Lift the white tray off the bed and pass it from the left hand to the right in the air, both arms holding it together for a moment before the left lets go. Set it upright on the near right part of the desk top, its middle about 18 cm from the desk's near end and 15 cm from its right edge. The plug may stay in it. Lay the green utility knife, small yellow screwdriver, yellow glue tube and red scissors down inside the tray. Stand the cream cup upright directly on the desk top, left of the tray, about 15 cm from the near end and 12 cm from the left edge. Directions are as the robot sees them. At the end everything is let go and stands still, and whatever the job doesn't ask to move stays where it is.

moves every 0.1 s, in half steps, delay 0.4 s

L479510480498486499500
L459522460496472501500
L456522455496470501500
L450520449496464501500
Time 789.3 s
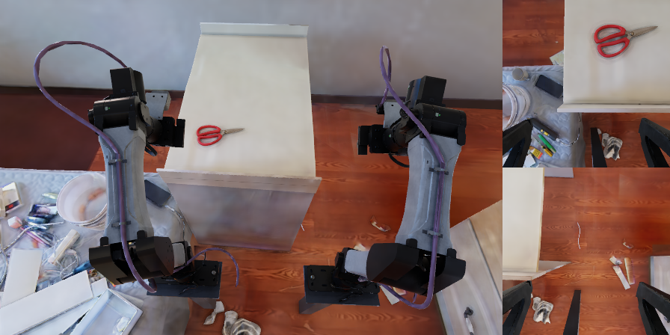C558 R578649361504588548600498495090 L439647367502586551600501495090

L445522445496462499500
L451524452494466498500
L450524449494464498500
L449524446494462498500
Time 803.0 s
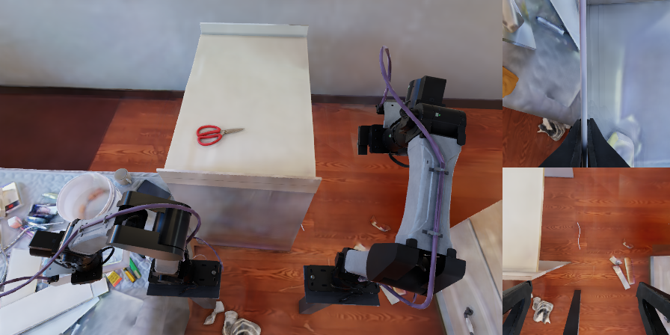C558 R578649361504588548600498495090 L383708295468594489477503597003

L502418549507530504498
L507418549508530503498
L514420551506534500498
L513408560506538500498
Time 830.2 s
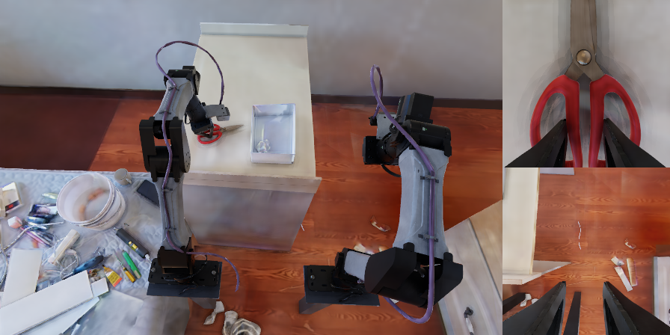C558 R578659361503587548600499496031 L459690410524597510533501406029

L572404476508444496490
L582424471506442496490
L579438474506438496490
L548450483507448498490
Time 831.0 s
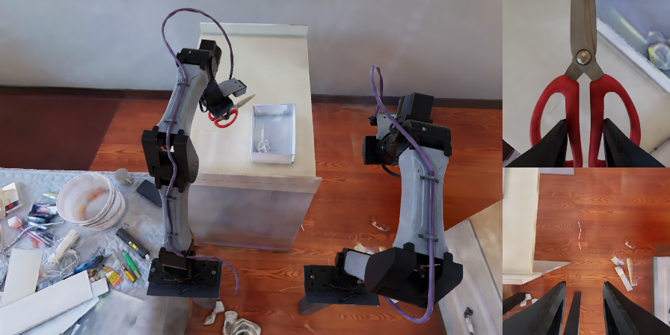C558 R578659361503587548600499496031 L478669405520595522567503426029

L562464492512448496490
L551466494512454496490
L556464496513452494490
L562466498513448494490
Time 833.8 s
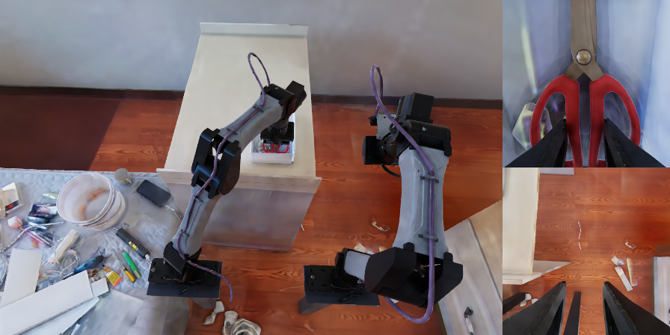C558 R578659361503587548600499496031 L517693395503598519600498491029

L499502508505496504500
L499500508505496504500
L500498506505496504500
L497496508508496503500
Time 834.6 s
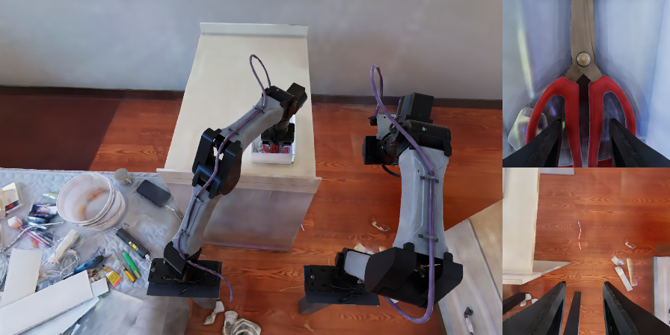C558 R578659361503587548600499496031 L517694396502598521600500492039

L499496502
L500496500
L500496500
L500496500
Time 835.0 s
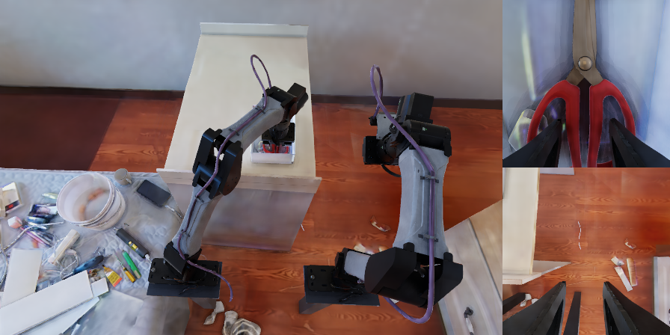C558 R578659361503587548600499496031 L517694396501597522600501493039

L500496500
L500496500
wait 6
L501452498505500498500
L500406500511500493500
L489372494514498490500
L474364483514496490500
L446400465508494496500
L431430455505492498500
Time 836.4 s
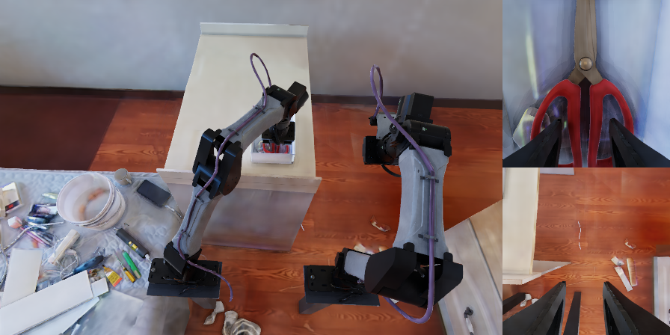C558 R578659361503587548600499496031 L518689397502597524600499493039

L415466452502488501500
L409486458499486502500
L441494480504490499500
L446494484505490498500
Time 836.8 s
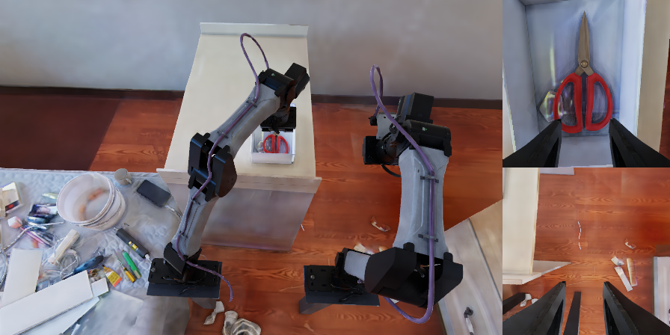C558 R578659361503587548600499496031 L514672394506595530600495494039

L441494480507490498500
L436494476505490498500
L427488473507488498500
L427488471507488498500
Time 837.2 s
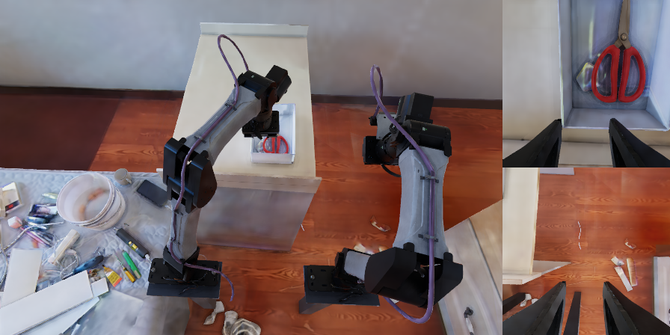C558 R578659361503587548600499496031 L502671387503596528600497499039

L421494465504488499500
L444496479504492499500
L444496479504494499495
L439500473503494499495
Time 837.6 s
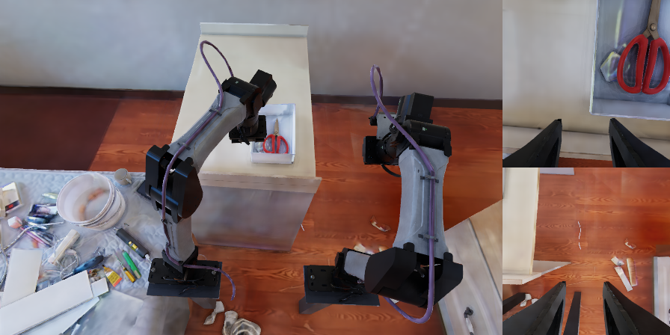C558 R578659361503587548600499496031 L491671381501596527600498506039

L422504463502492501500
L442498472
L445496471503496499500
L442502465500498500500
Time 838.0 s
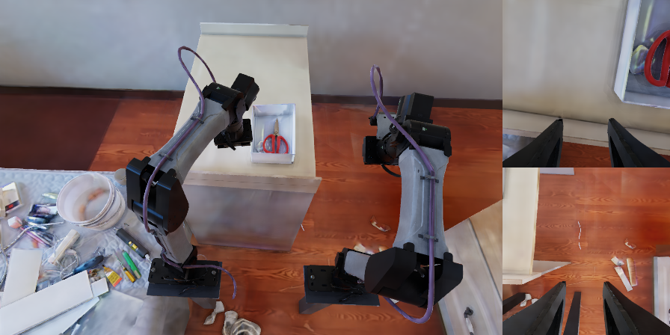C558 R578659361503587548600499496031 L481671377499596528599498512035

L424510457497494501500
L446504467
L448502465499498497500
L445508462496498499500
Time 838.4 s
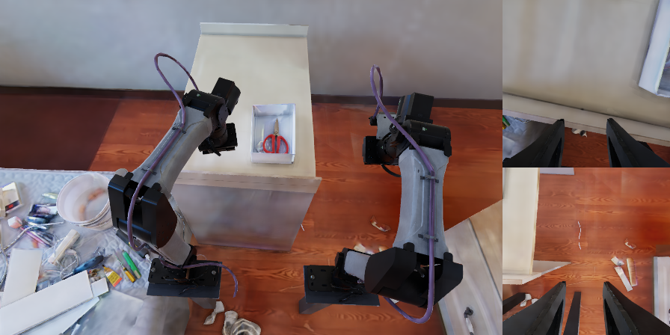C558 R578659361503587548600499496031 L470670372497596528598498518035

L428512452494494498500
L450508462
L450506460496500499500
L447510458496500499500
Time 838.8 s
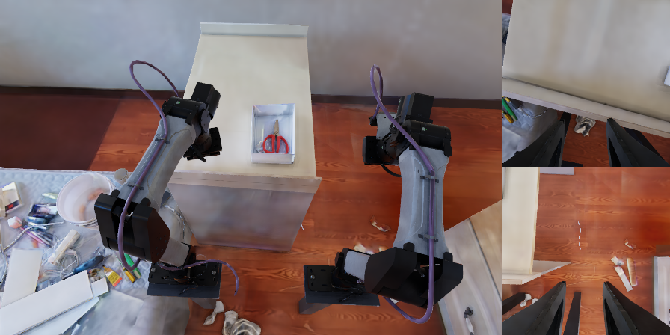C558 R578659361503587548600499496031 L460669367495596529597498523035

L432514451494498498500
L427510448496498499500
L431510449496500499500
L445512456497502497500
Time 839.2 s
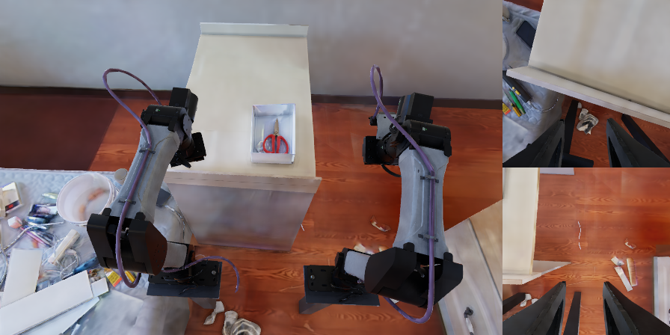C558 R578659361503587548600499496031 L449669362493596527596499529035

L447518457495502496495
L447524457495502496495
L455524464
L455528464499504497500
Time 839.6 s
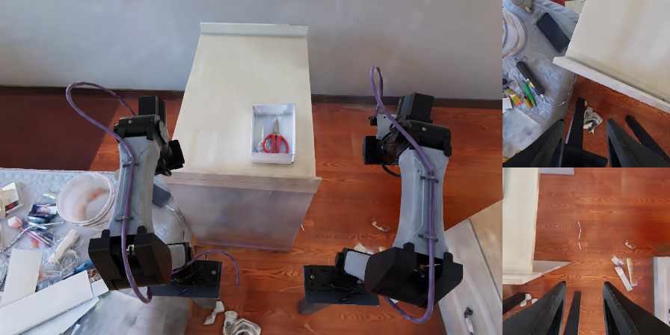C558 R578659361503587548600499496031 L435669354489596526593501537035

L453534465501504496500
L458534469501502496500
L458540475503504499500
L456548481504504499500
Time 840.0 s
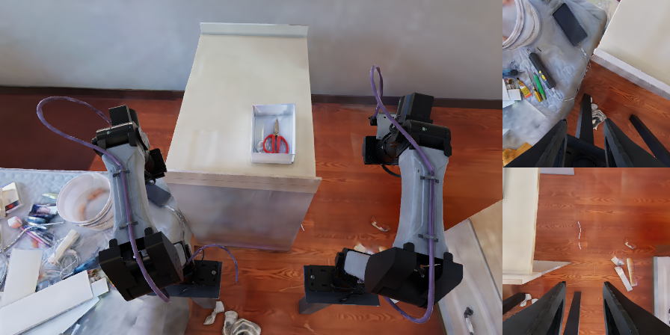C558 R578659361503587548600499496031 L425671348489597522591501541030

L451554477504500499500
L451560481506500500500
L454566486508502501500
L456572487508502501500
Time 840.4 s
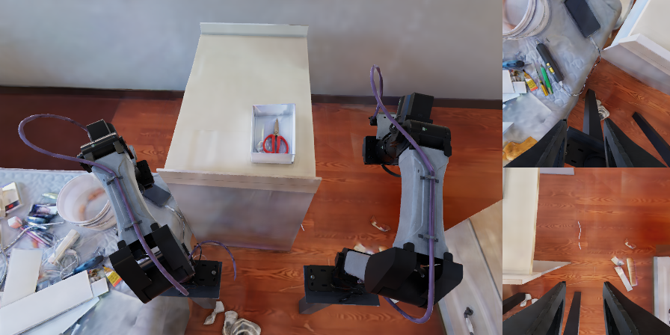C558 R578659361503587548600499496031 L417678341489598518589501545030

L467554497508504501500
L470556500510504501500
L470564500510502501500
L467582491508498501500
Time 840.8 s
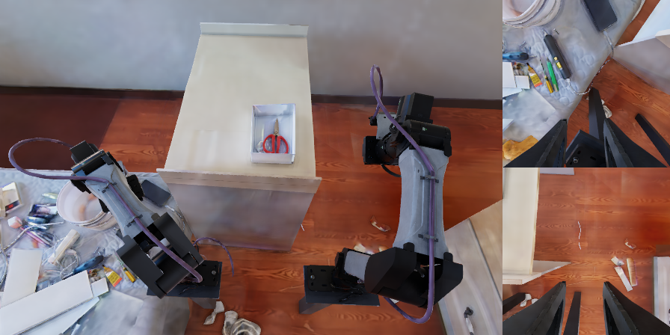C558 R578659361503587548600499496031 L409688335489598516586501551030

L475562498506502500500
L472560501508502503500
L466564501509500503500
L467578493508498503500
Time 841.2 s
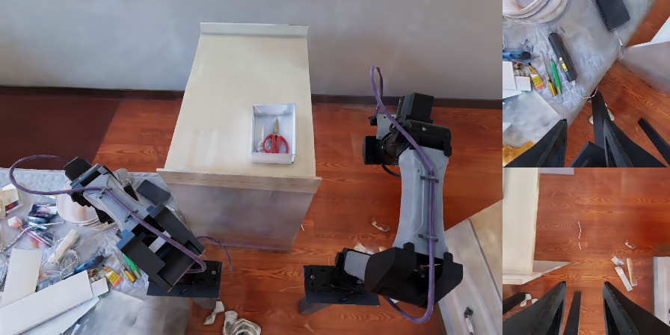C558 R578659361503587548600499496031 L405697331489598516585501553030

L468584489508498501500
L465582492509498503500
L463572496511498506500
L463574496511498506500
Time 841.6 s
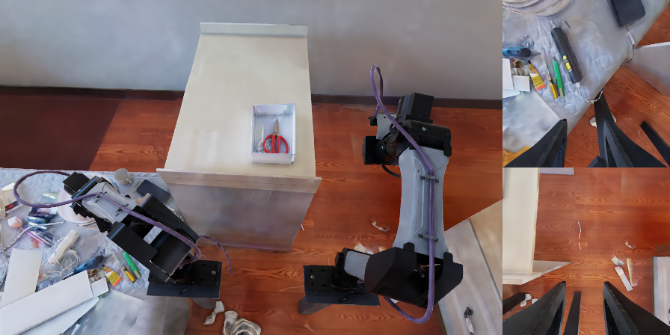C558 R578659361503587548600499496031 L400707329489598515583501556030

L461574495510498508500
L466568495509498505500
L466570495509498505500
L462572493508498507500
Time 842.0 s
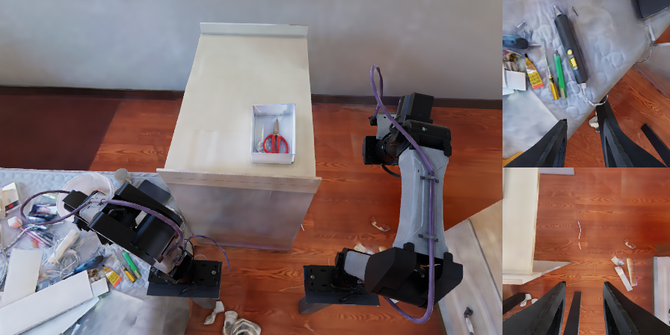C558 R578659361503587548600499496031 L396720325489598514581500559030

L468568493509498505500
L470572490509498505500
L465572490508498507500
L471566492508498507500
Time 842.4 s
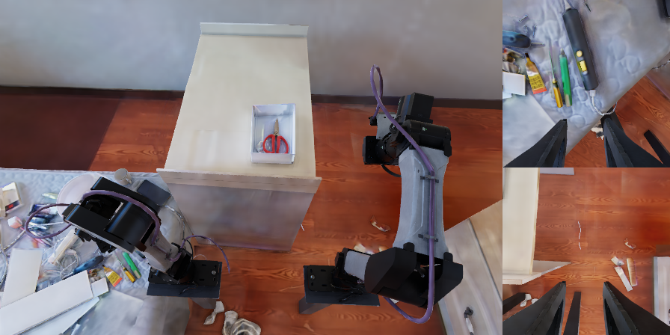C558 R578659361503587548600499496031 L391731322489598514578500563030

L473566493508498507500
L470560496510500508500
L472560497508500507500
L476540502508500507500
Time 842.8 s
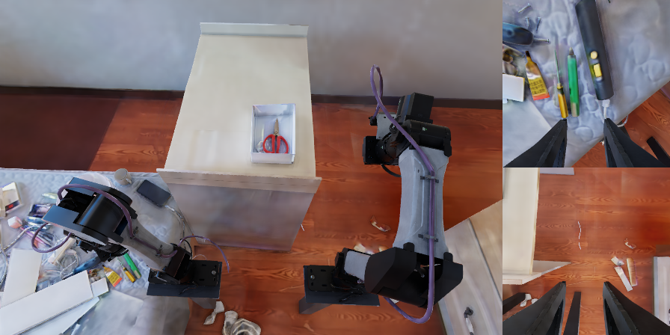C558 R578659361503587548600499496031 L387743319490599513575500566030

L478530509509502510500
L482528509508502507500
L490532505507502504500
L496530505508502503500
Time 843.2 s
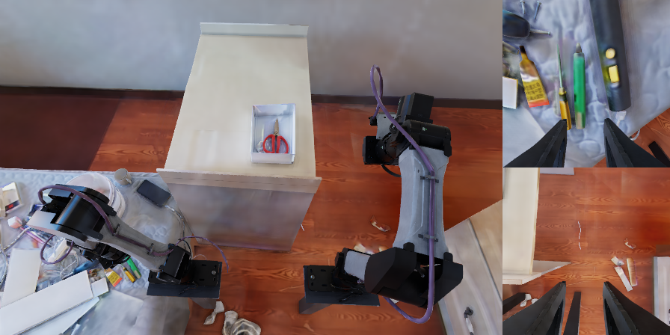C558 R578659361503587548600499496031 L384753316489599512574500568030

L498524506508502503500
L498522506508502503500
L500522506508502503500
L502522505506502500500
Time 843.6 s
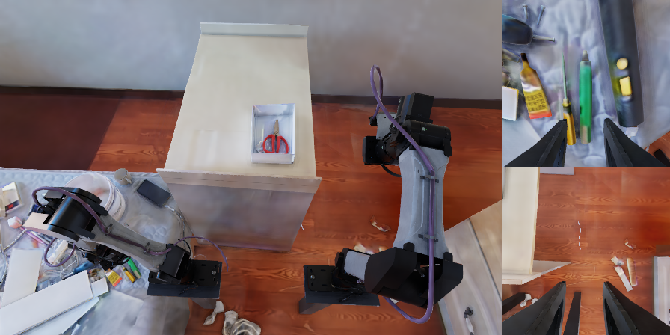C558 R578659361503587548600499496031 L382757317487598513574501568030

L502520505506502500500
L502514505506502500500
L505508504506502500500
L507506504506502500500
